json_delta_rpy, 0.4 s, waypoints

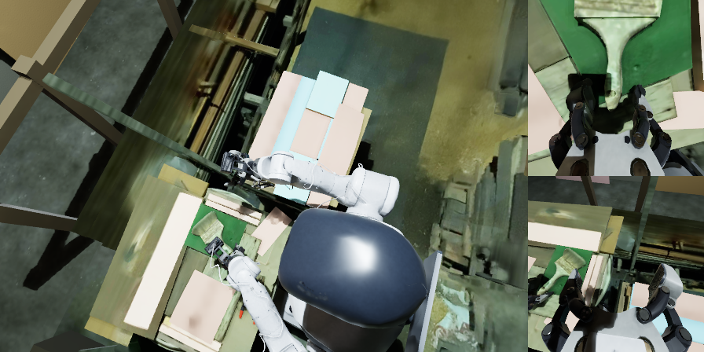R 458 -231 220, 81 15 -56, 19 -98 2, 120. L 350 57 22, 38 -17 -91, -38 -93 2, 65. Camera 214 18 1296, 9 -25 -96, -93 -36 0

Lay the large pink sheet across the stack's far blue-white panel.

{"left": {"position": {"x": 18.8, "y": 31.5, "z": 44.8}, "rotation": {"roll": 3.7, "pitch": 1.3, "yaw": -8.7}, "grip": 0.49}}
